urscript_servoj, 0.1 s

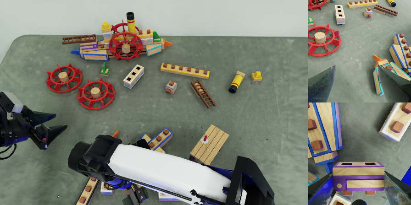R joints 66 124 106 -76 13 128, 205 49 65, 15 -18 -97, -87 -48 -5, 63. L joints 15 76 47 -24 50 35, 337 252 153, 56 -64 -52, -67 -72 17, 57. Camera 5 -8 708, 58 0 -81, 1 -100 0
servoj([1.1591, 2.1703, 1.8489, -1.3281, 0.2313, 2.2319]) # right
rq_move(72) # right
servoj([0.2556, 1.3237, 0.8255, -0.4119, 0.8772, 0.6085]) # left
rq_move(91) # left

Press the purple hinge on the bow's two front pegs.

servoj([1.1233, 2.0997, 1.8081, -1.2015, 0.2461, 2.2744]) # right
rq_move(188) # right
servoj([0.2156, 1.3567, 0.9162, -0.6038, 0.9325, 0.5418]) # left
rq_move(88) # left
